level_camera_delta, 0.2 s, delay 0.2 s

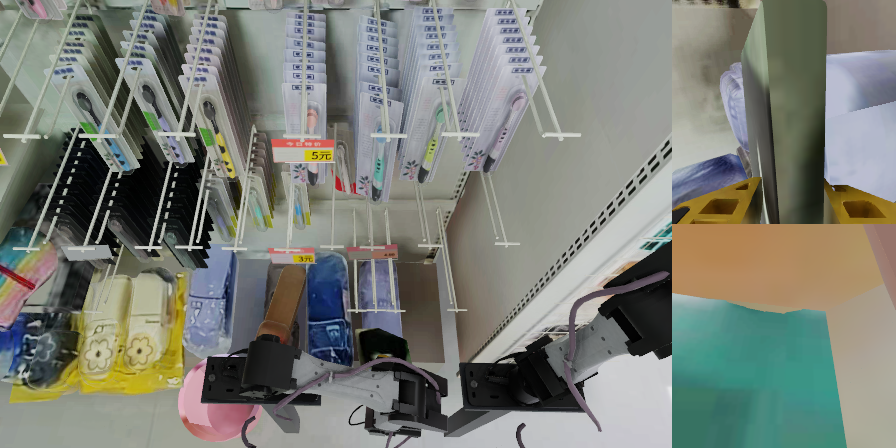R 611 558 431, 5 53 84, 100 -3 -4, 94. L 116 1264 304, 14 42 90, -9 91 -41, 26. Camera 1372, -1 87 50, 100 1 0

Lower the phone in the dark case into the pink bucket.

R500500500 L499497494500502500474
